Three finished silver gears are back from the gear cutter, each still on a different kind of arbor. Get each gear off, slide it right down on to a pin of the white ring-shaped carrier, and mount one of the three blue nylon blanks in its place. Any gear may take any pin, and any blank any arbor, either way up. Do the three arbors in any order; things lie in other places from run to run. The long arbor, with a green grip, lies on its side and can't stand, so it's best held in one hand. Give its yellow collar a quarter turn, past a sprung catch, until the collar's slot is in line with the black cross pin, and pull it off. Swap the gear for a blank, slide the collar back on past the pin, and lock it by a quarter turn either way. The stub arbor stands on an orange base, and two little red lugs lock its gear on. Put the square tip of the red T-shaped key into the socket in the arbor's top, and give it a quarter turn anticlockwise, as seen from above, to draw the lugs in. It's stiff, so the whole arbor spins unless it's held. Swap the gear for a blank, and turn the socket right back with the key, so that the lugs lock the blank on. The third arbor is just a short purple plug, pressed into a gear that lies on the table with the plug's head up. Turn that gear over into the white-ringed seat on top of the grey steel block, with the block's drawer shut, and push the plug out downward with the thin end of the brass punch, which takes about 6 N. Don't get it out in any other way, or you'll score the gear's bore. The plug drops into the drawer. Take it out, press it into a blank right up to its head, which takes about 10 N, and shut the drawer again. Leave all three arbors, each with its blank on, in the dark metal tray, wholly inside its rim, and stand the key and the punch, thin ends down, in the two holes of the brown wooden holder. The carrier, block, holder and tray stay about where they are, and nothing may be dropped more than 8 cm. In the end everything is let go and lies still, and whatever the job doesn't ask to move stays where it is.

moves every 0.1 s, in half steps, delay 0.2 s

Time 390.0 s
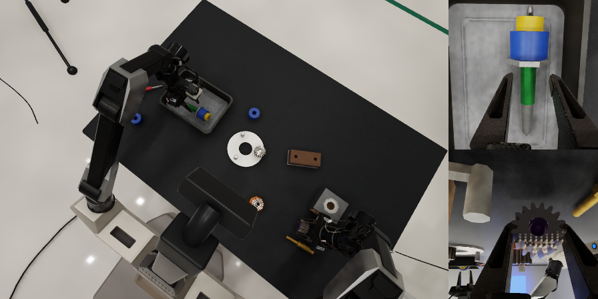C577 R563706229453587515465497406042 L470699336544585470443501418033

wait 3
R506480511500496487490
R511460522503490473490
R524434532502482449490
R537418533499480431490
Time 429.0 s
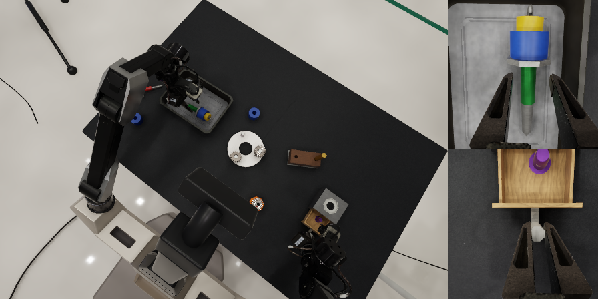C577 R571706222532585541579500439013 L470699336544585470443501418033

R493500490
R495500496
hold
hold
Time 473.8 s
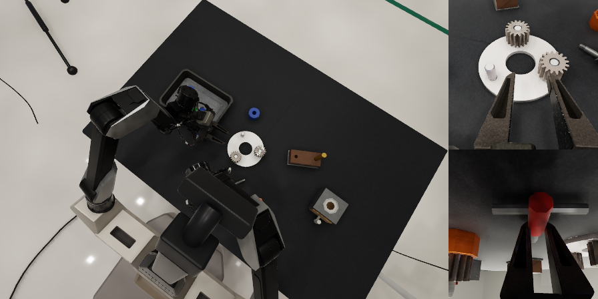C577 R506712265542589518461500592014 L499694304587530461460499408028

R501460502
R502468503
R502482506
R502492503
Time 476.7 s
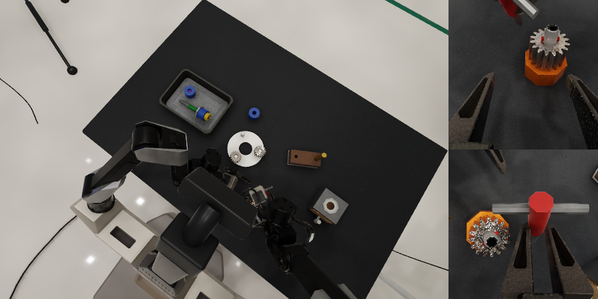C577 R534693255504580560588469535014 L519702254587529461459500409067

R546474481534554539490 L505512486
R541474485532550536490 L501506494
R539478486529546533490 L502504499
R534476492527540530490
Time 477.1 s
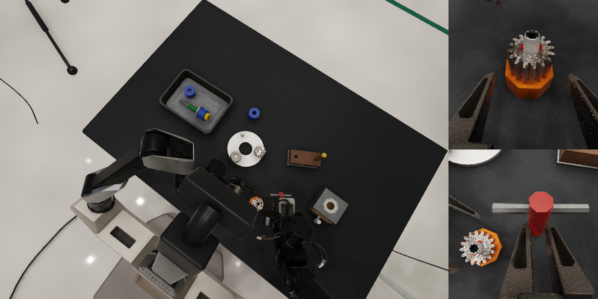C577 R543688252510565575600494492014 L521705249587530461459500409067

R534474495526538528490 L500504497
R519482499516522515490 L499504498
R506494498505506504490
R500502497
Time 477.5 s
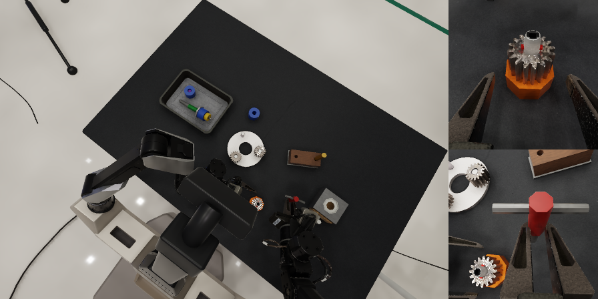C577 R549683251519554582593518467014 L522705249587530461459500409067

hold
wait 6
L511512494502500499500
L521526492502500496500
L526534488
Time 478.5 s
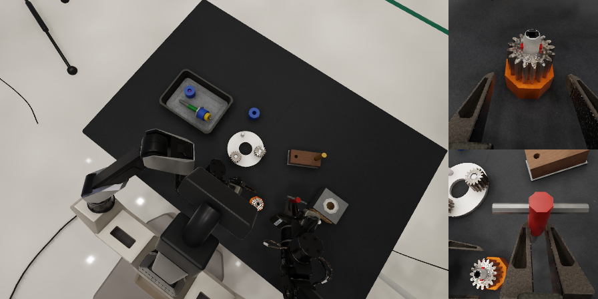C577 R550683251520553582592519465014 L522705249587530461459500409067

L522540486
L514528492
L508516494
L503504498500500500493
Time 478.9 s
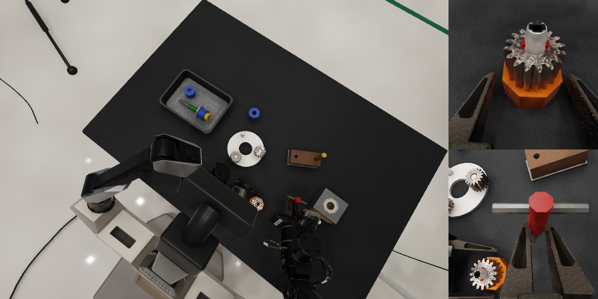C577 R550683251520553582592519465014 L526711247588529462460501408067

L503498500502500499493
L502498499502500499460
L503498500502500499460
L500498500500500500460
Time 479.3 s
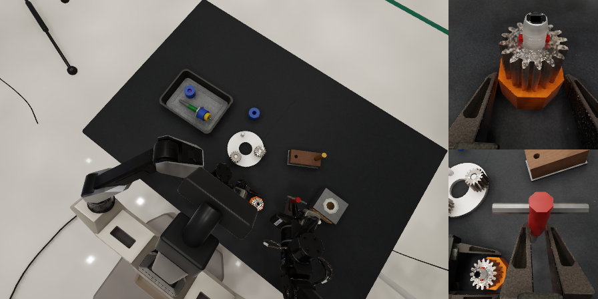C577 R550683251520553582592519465014 L526712246588529462460501408055

L502498499500500500460
L502496499502500499460
hold
hold
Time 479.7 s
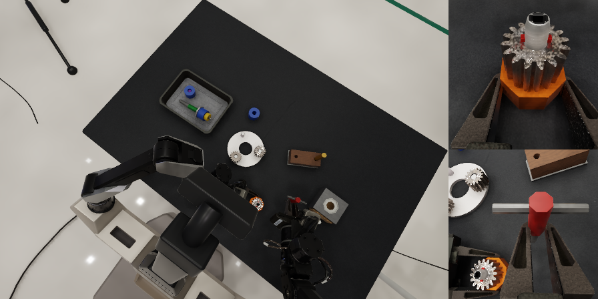C577 R550683251520553582592519465014 L527712246588529462460501408050

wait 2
R477482512503502500490 L501484502
R452462523504504502490 L502468503499500496490
R426442535503510500490 L504464509499502498490
R418428544502520499490 L509460518
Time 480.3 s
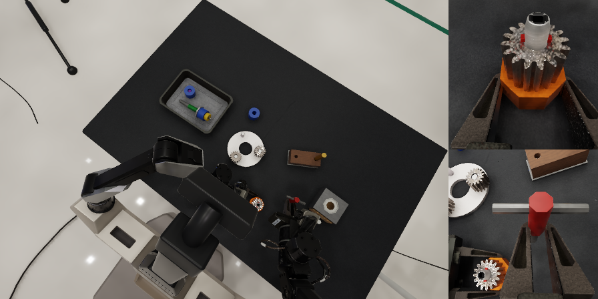C577 R547682252521553582591519464014 L526712246587530462460501408050

R425446536497518500490 L516444545498510507490
R441474521492514499490 L522434571497518517490
R467494509492510496490 L522424576496522515490
R480498507 L518424561496522511490
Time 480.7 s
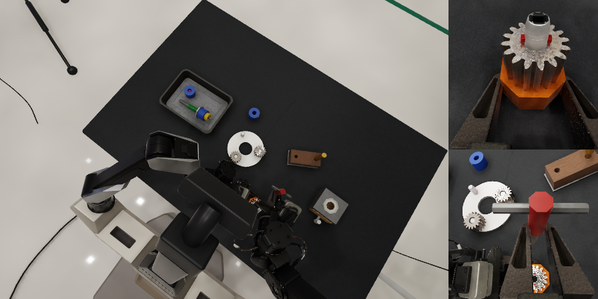C577 R535670257533553578586519452014 L525711247579540454452494412050

R492504503 L513442530497514502490
R495502504 L512462516498504494490
R498506501 L509476508498500491490
R497512500497502500490 L508482507500498493490
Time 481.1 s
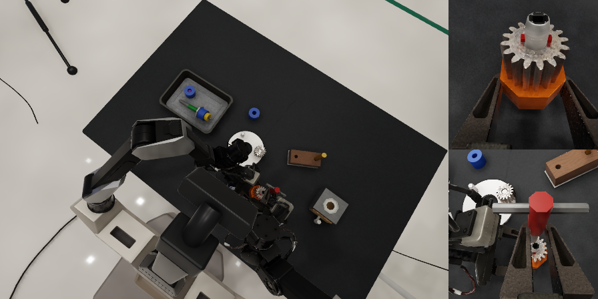C577 R532669258535554576584516449014 L526704256568547444443486419050

R499516498 L508480507500498493490
R500520500 L506482505500500493490
R500514500 L505484504
R498508501 L505488506
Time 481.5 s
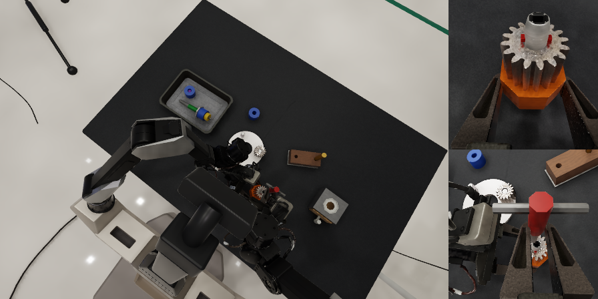C577 R532670258536555576584517448014 L527703256569545444443487419050

R498504501 L504492505
R498504501 L502494503
R498504501
R498504501
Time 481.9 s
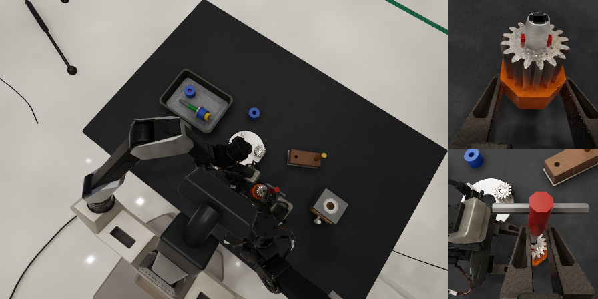C577 R532671258536555575584517448014 L527702257570544444443488419050

hold
hold
hold
hold
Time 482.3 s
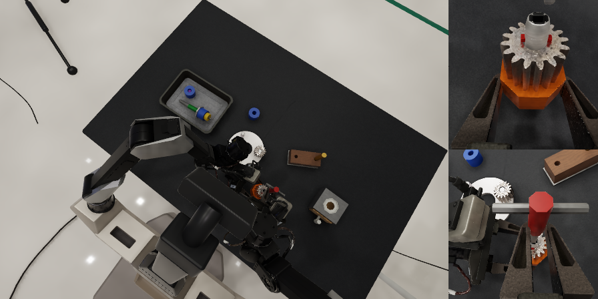C577 R532672258536555575584516448014 L527701257570544444442488419050

R501504502500500497490
R502508503499502496490
R501508502
R500506500
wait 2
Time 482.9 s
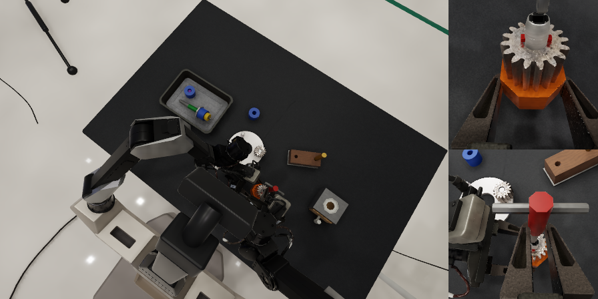C577 R532673259537555575584515448014 L527701257570544444442488419050

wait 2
R500502500
R498504501499498498490
R498504501
hold
R500504500
